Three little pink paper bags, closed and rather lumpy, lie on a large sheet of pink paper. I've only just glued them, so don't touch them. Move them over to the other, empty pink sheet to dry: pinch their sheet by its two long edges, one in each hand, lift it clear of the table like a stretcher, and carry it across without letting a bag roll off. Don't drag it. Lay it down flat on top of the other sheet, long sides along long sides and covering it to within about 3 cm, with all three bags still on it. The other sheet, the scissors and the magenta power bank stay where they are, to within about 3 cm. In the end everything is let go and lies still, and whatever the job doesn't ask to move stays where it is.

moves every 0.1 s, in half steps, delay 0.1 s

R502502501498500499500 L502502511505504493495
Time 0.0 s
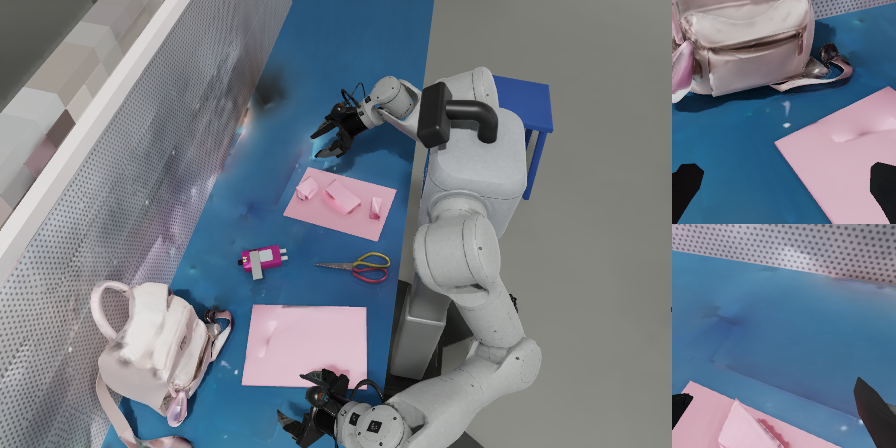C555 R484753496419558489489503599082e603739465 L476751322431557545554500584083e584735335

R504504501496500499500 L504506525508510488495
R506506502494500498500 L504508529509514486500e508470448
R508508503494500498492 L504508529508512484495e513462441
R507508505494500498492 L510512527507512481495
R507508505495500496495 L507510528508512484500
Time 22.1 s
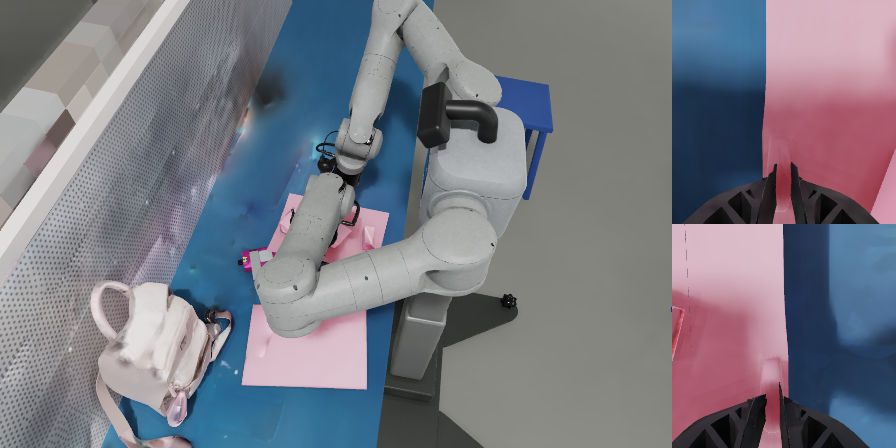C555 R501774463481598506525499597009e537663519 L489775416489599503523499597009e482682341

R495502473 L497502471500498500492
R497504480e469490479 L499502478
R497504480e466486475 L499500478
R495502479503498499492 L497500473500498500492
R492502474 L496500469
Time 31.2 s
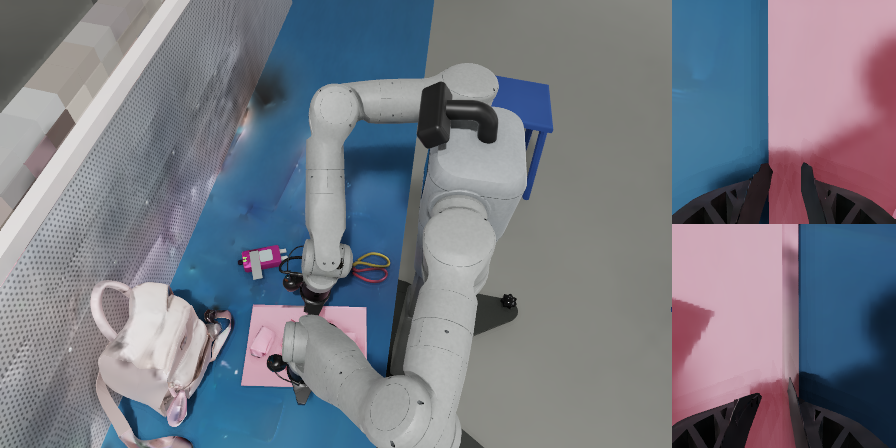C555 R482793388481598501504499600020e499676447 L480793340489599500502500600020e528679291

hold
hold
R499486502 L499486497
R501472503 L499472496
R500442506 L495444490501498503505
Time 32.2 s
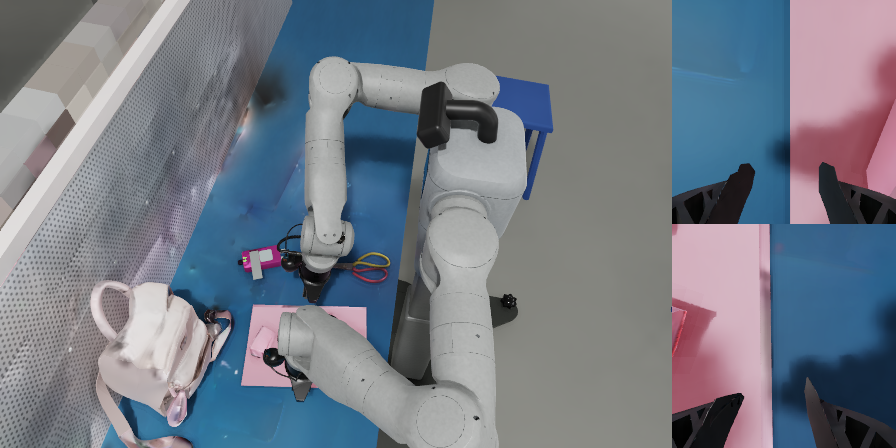C555 R482775392481598502504498600036e498669457 L481776336491600501503500600036e541677288

L496498499
hold
hold
hold
hold
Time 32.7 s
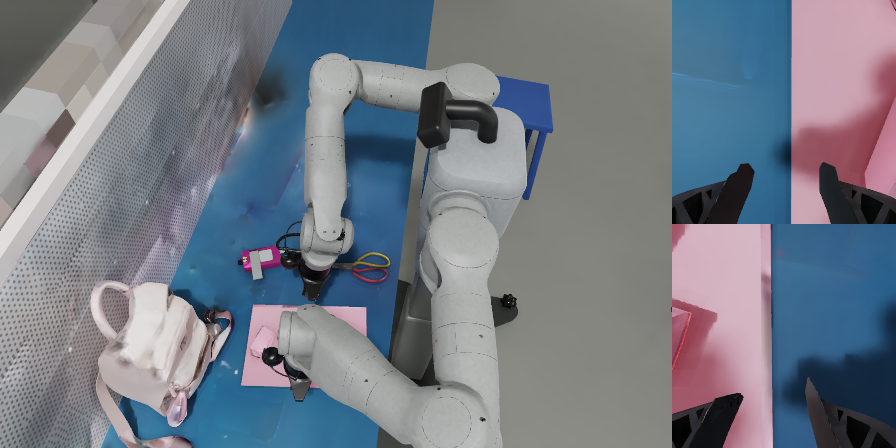C555 R482773392481598502503499600036e499668458 L480774336489599501502499600036e542677288

hold
hold
hold
hold
hold
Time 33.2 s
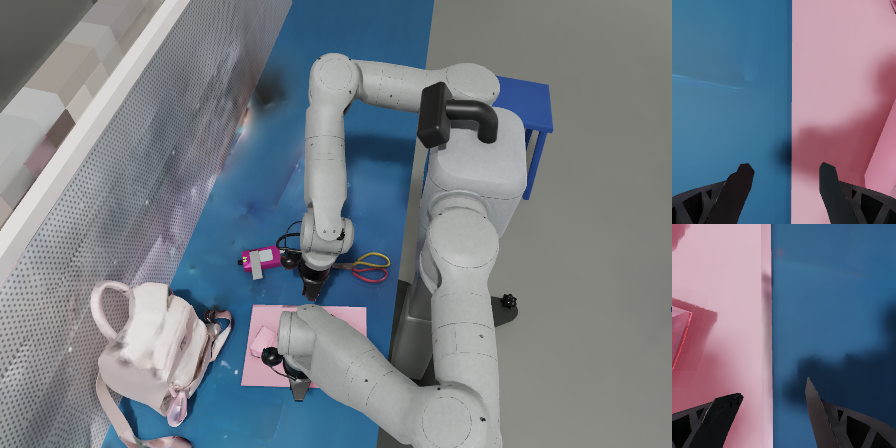C555 R482773392481598502503499600036e499668458 L480774336489599501502499600036e542677288

hold
hold
hold
hold
hold
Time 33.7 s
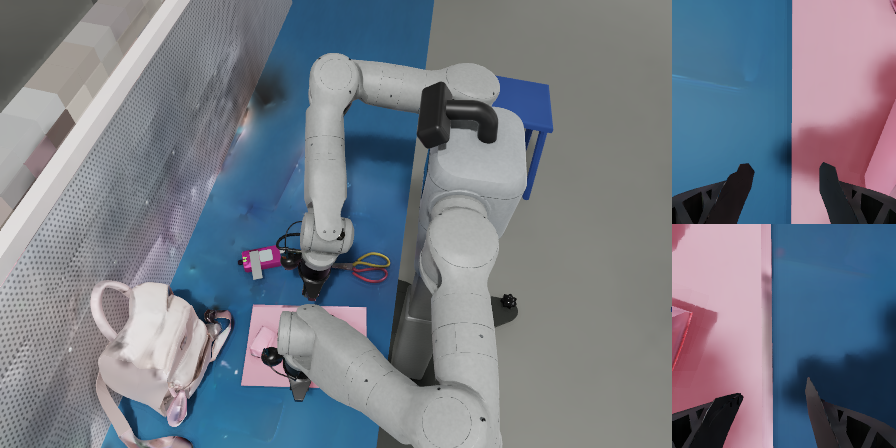C555 R482773392481598502503499600036e499668458 L480774336489599501502499600036e542677288

done
